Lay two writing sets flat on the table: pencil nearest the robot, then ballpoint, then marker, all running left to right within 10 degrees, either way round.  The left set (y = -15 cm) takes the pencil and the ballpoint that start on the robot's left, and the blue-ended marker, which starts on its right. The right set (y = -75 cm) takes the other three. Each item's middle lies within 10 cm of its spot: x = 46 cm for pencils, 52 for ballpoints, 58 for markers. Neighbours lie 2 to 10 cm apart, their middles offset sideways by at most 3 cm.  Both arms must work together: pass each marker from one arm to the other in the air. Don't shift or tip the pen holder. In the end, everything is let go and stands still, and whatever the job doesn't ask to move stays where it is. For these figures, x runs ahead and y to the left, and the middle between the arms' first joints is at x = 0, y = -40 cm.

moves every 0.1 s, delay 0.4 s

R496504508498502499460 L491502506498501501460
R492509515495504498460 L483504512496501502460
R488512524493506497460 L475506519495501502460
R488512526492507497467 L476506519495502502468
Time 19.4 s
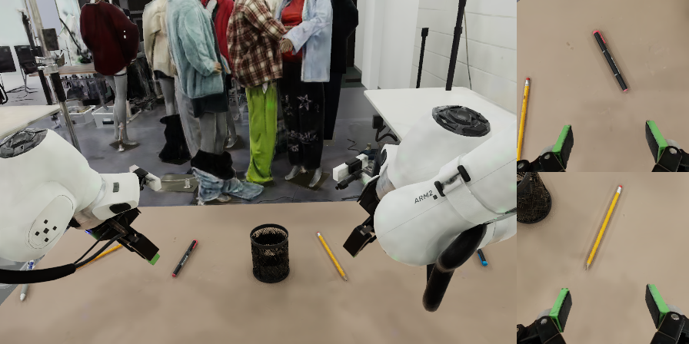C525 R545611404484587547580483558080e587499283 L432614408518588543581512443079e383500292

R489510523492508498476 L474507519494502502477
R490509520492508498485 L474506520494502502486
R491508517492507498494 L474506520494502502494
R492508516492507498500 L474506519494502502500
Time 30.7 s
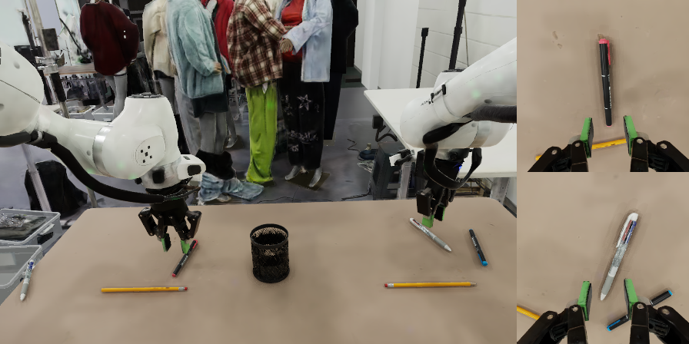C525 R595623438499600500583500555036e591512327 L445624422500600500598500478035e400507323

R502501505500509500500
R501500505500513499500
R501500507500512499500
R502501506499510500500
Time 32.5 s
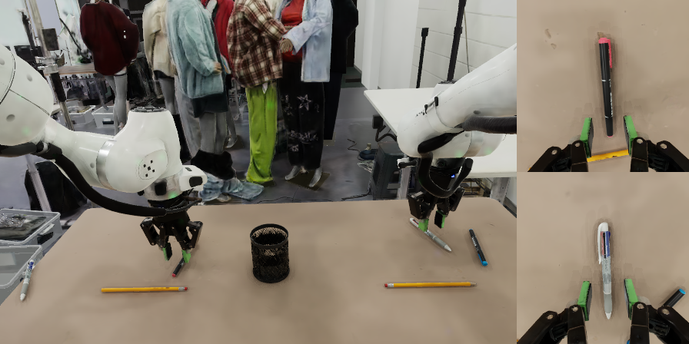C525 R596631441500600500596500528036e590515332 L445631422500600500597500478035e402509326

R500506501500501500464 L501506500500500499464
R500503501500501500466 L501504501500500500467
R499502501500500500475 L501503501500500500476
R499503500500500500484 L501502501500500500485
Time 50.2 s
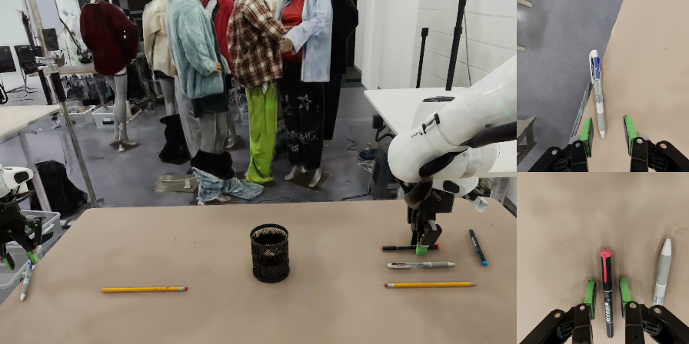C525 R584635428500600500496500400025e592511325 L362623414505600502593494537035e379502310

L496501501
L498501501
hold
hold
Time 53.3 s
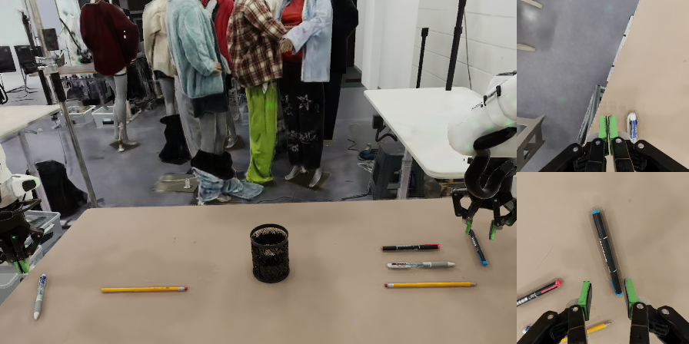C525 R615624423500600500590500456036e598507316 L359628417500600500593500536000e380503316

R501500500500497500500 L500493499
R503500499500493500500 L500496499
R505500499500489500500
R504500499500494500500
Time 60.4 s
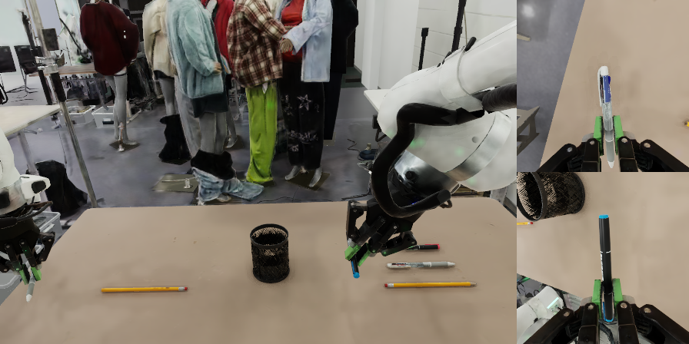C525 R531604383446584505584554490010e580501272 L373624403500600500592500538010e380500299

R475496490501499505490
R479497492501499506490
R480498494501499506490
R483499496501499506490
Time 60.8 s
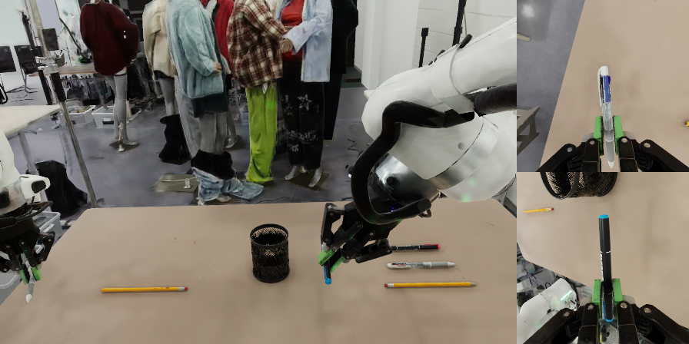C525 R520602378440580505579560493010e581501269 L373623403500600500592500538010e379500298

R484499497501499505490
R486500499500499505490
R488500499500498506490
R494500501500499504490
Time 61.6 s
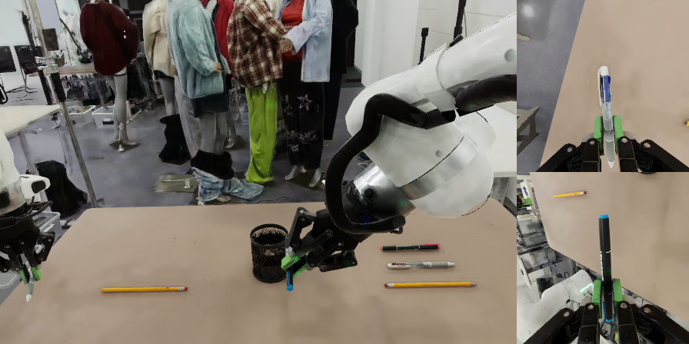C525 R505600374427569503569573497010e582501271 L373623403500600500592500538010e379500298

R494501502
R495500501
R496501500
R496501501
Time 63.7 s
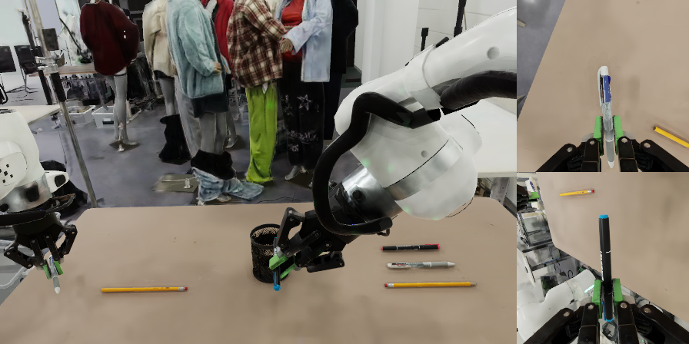C525 R500600374426567502567574497010e582500274 L385623406500600501583500555010e382500301

L532500511500486500490
L531500511499486500490
L532500510500487500490
L532501510500487500490
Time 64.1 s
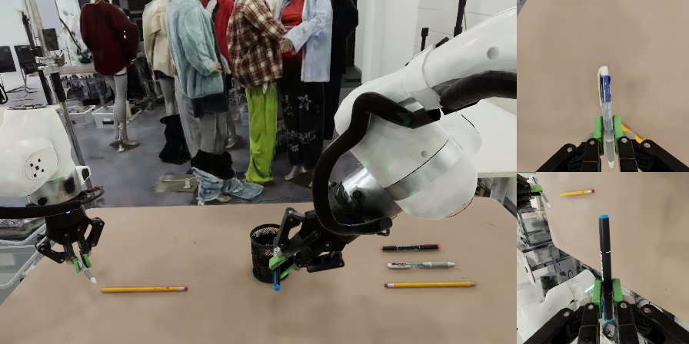C525 R500600374426567502567574497010e582500274 L400623410500600500569500573010e385501306

L530502510500486500490
L527504510499486500490
L525504509499487500490
L521506507500487500490
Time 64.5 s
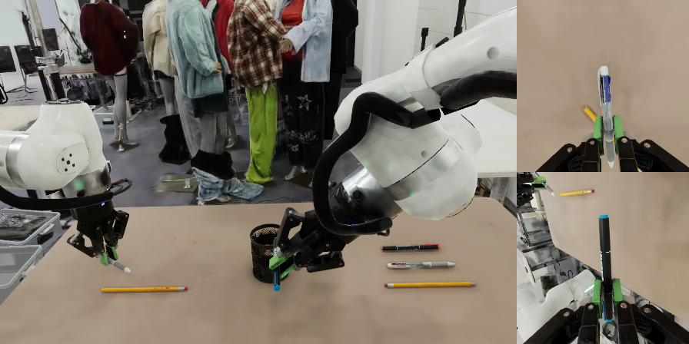C525 R500600374426567502567574497010e582500274 L413622414500600501552500585010e388502311

L519507506500486500490
L515510505500486500490
L513511506500487500490
L509512504501487500490
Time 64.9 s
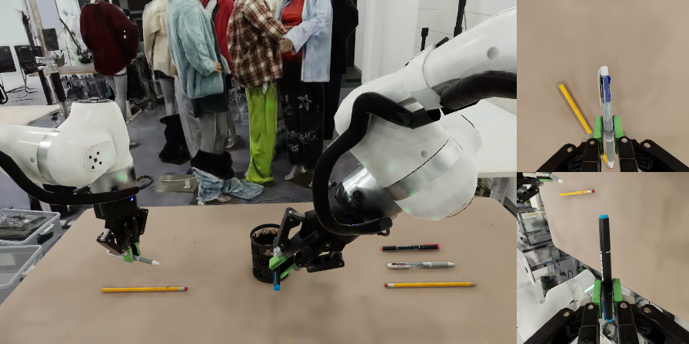C525 R500600374426567502567574497010e582500274 L423624417500600500536500593010e391503316

L506511503501486500490
L503510502500491500490
L502510502500495500490
L501506503
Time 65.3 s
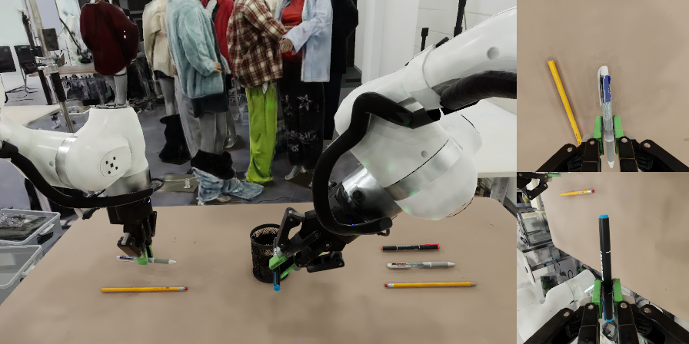C525 R500600374426567502567574497010e582500274 L429628419500600500513500599010e393505320

L501506502
L501506501
L501508501
L501508501
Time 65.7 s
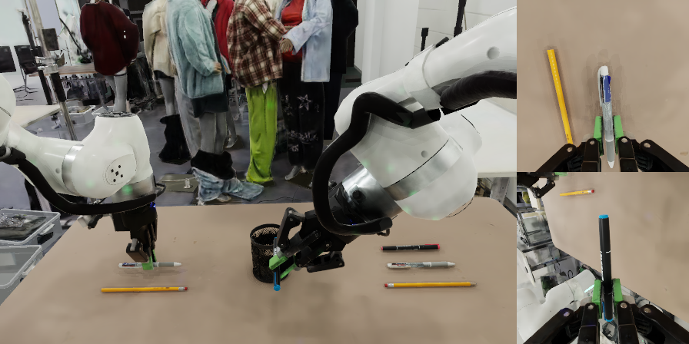C525 R500600374426567502567574497010e582500274 L429631419500600500503500600010e394506322

L500506501
L500505501
L501503501500500500514
L501502501500500500514
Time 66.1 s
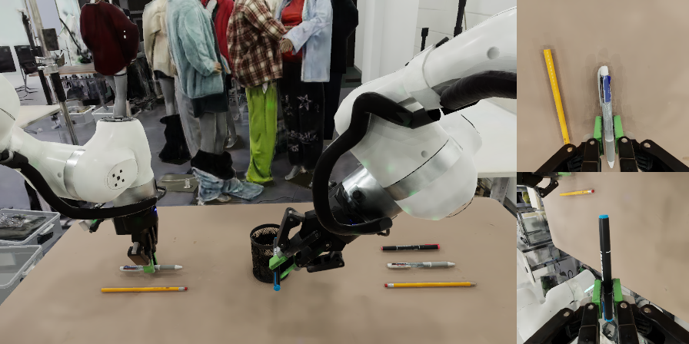C525 R500600374426567502567574497010e582500274 L430634419500600500504500600010e395506323

L501501501500500500514
L501501502500500500507
L501501502
L500501501
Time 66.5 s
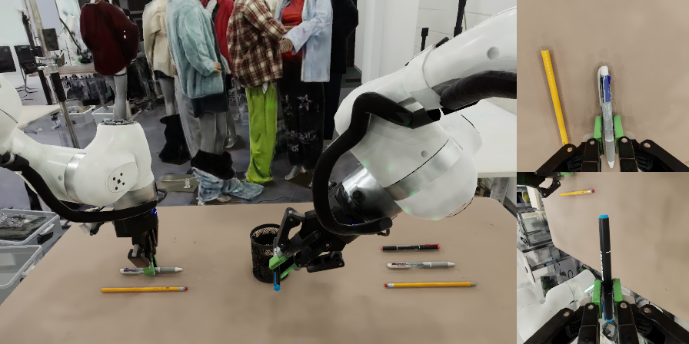C525 R500600374426567502567574497010e582500274 L429635419500600500503500600013e395507324

hold
hold
hold
hold
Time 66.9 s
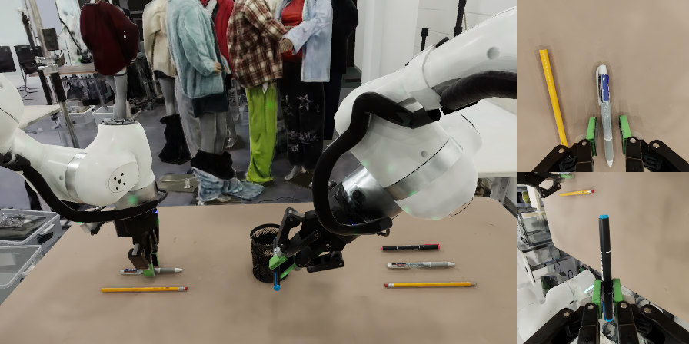C525 R500600374426567502567574497010e582500274 L430635419499600500504500600024e395507324

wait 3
L500490500501501499500
L500480500501502499500
L504471497504507500511
L508470494506512500511
L515474490507513499509
L517477488507513499500
L521481487507514498500
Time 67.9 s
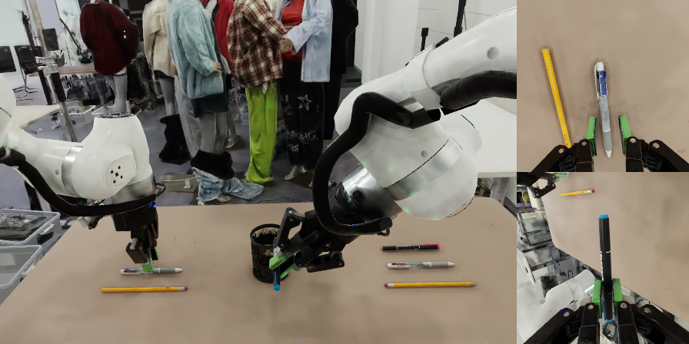C525 R500600374426567502567574497010e582500274 L430627420501600503509497600026e394505319

L523484486507514498500
L524486486507513497500
L525487486507513497500
L526488485507513497500
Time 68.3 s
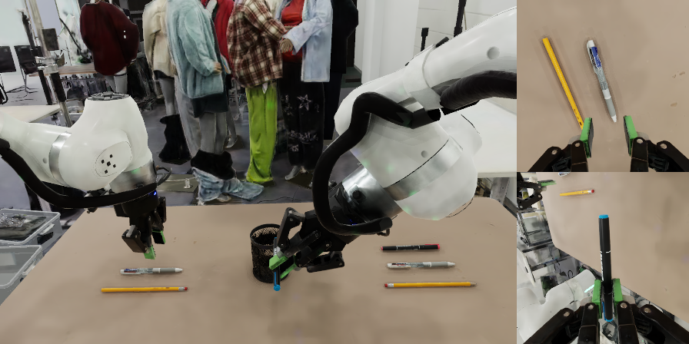C525 R500600374426567502567574497010e582500274 L438617415504599513530487595035e391502309

L525489485507513496500
L526489485506514496500
L526489484506514495500
L527488485505513495500
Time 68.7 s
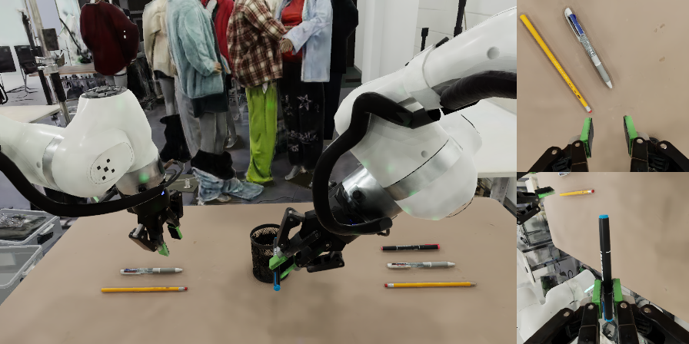C525 R500600374426567502567574497010e582500274 L448612410511597521545477586035e389500301

L526488485505513495500
L526488486505514495500
L526488485505514494500
L525489484505513494500
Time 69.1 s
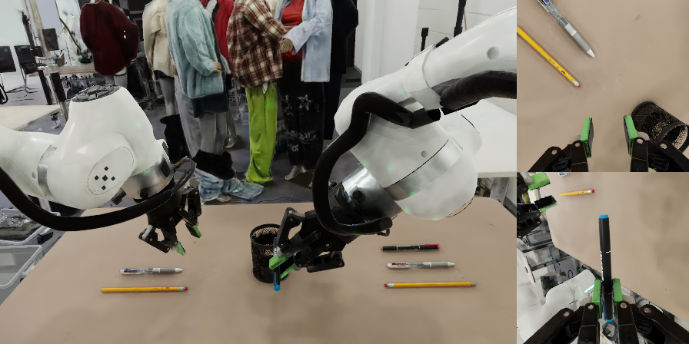C525 R500600374426567502567574497010e582500274 L461606403523594527561465571035e387500295

L525488485504513494500
L523490487504514493500
L522491490503514493500
L519493491503514493500
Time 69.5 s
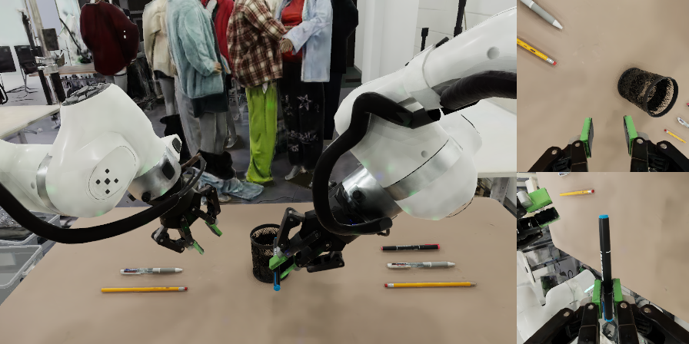C525 R500600374426567502567574497010e582500274 L472601396536589528571455553035e385499292

L518493492503514493500
L515494494503514492500
L514495494502514492500
L514495495501514492500
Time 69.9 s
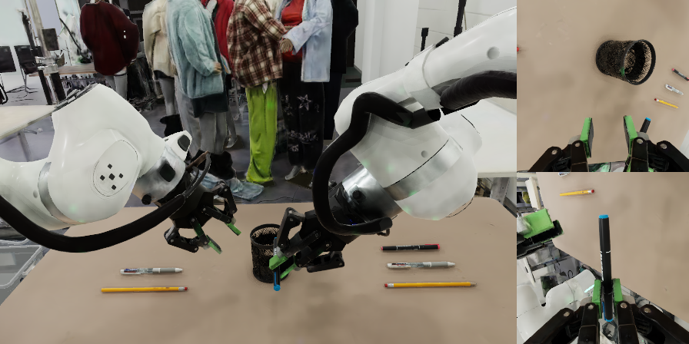C525 R500600374426567502567574497010e582500274 L480597392548584524576446538035e383500292

L512496497501513493500
L507498499501508496500
L507499499501508496500
L508498498501510494500
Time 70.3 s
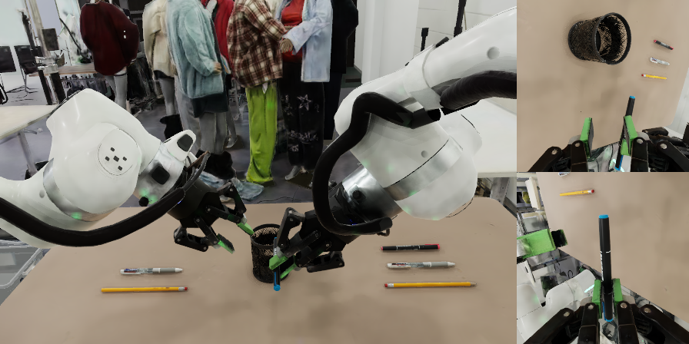C525 R500600374426567502567574497010e582500274 L487594388563577514575436517035e381500295

L506498500500508495500
L506499500500509496500
L508498498500511494500
L507500501499507495500
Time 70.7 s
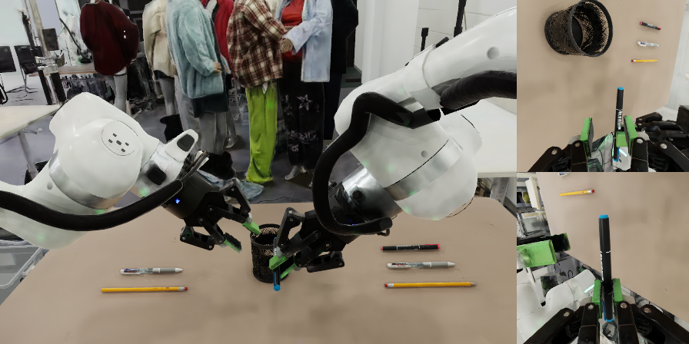C525 R500600374426567502567574497010e582500274 L490593387570572506571430506035e381500298

L506501502
L506499499
L502499501
hold
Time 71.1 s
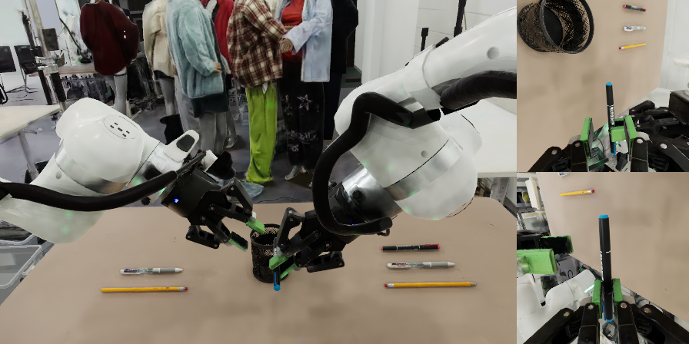C525 R500600374426567502567574497010e582500274 L492593387575566497566425498035e383500300

hold
hold
hold
L506505500
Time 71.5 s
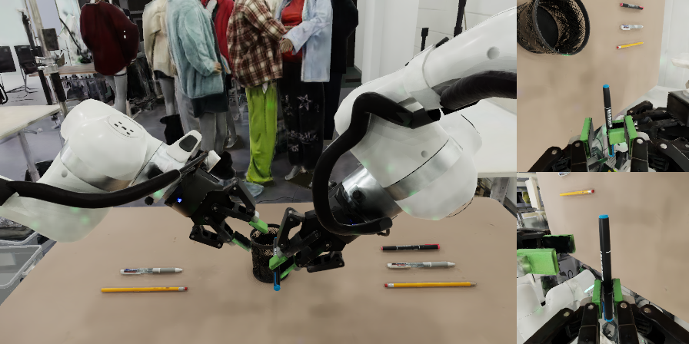C525 R500600374426567502567574497010e582500274 L493593386575566497566425498035e385500301

L511509499
L513511500
L512509501
L509506500
L508506500
L505504500
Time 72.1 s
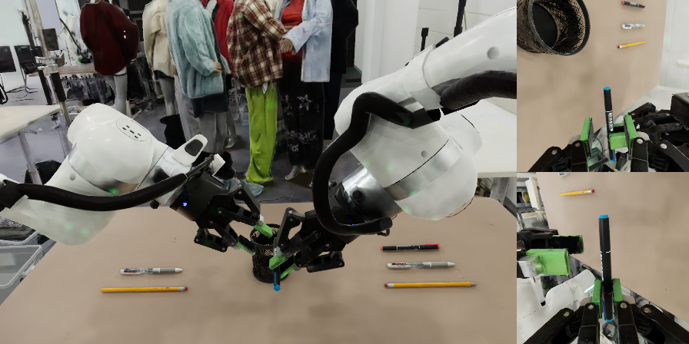C525 R500600374426567502567574497010e582500274 L496595386574567496567426498035e387500302

L505503501
L505503500
L505504500
L505504500
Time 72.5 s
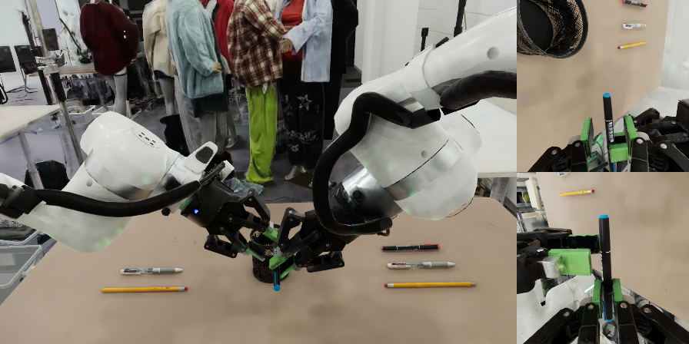C525 R500600374426567502567574497010e582500274 L499598386574567496567426498035e391501304

L505503501
L505503501501500500464
L503503500501500500464
L502501500500500500467
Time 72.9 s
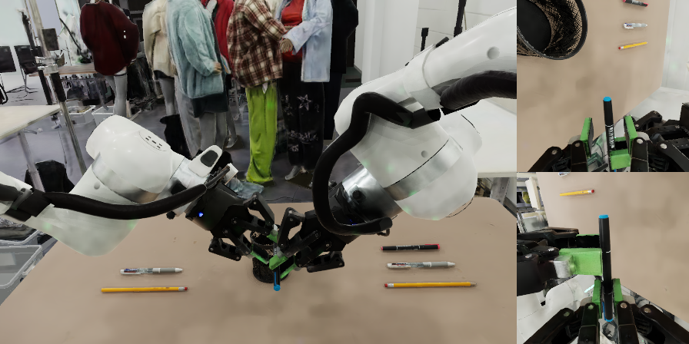C525 R500600374426567502567574497010e582500274 L501600386574567496567426498035e393501305

L500500500500500500476
L500500500500500500485
L500500500500500500489
L500500500500500500489
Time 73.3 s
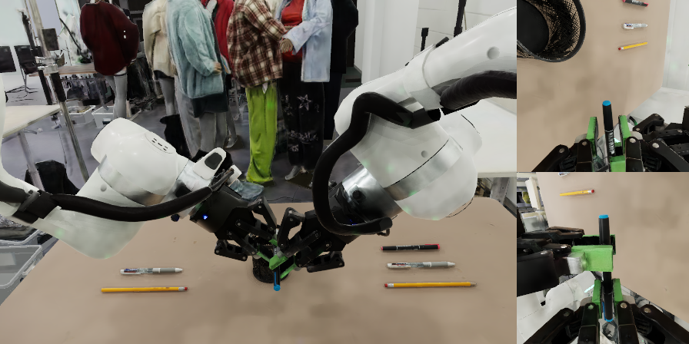C525 R500600374426567502567574497010e582500274 L502601386574567497567426497019e394501306

R500500500500500500526 L500500500500500500489
R500500500500500500526
R501499500500500500525
R502499500500500500517
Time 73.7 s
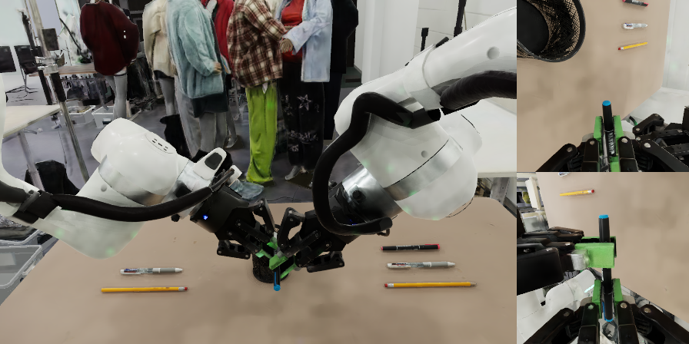C525 R500600374426567502567574497010e582500274 L503601386574567497567426497010e394501306

R508493500500500500509 L489500501500502501490
R514488499 L479500502500504502490
R521481498 L469502506500510506490
R524480497 L468504510501516508490
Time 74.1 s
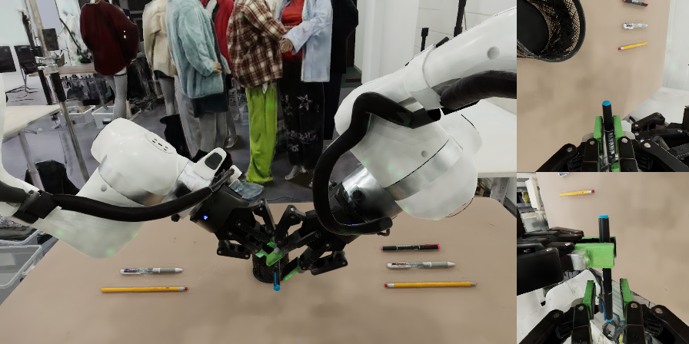C525 R500600374426567502567574497035e582500273 L503601386574567497567426497010e394501306

R525479497 L471507516501517510490
R526480497 L474508519502517509490
R524481498 L476508518503517509490
R523481498 L475508520502517509490
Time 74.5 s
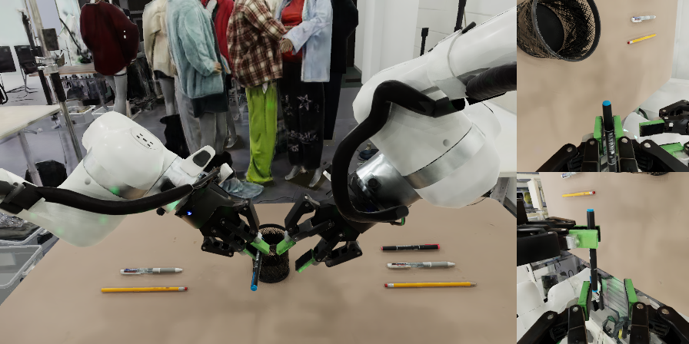C525 R507593374426567503567574497036e584501267 L492602388568572488571431486010e393501307

R520483498 L474508522503517509490
R519484498 L476509522504517508490
R516487498 L476509521505517507490
R515488499 L476509521505517507490
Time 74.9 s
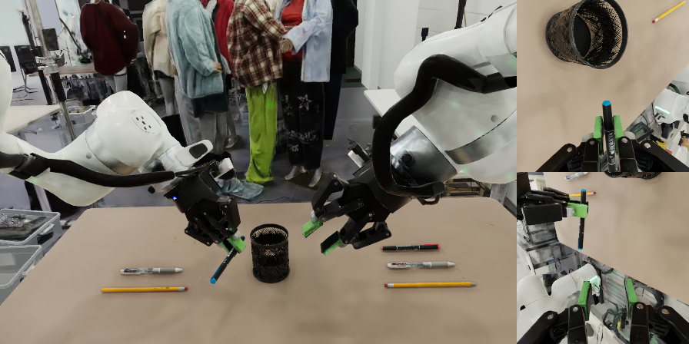C525 R516586374426567503567574497036e585503261 L482606395555580477573440468010e397503312

R513490499 L475508522505516508490
R512490499 L476508522506516507490
R510491498 L476508521506517506490
R509492499 L475509521506517506490
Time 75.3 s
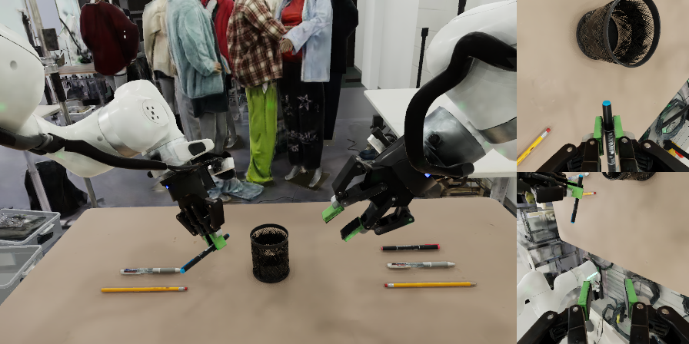C525 R524579373426567503567574497036e586504256 L470610405536588470567453443010e404508321

R508493499 L476509522507517506490
R507494499 L477509522508517505490
R506494499 L476509522508516504490
R506495499 L475510522508516504490
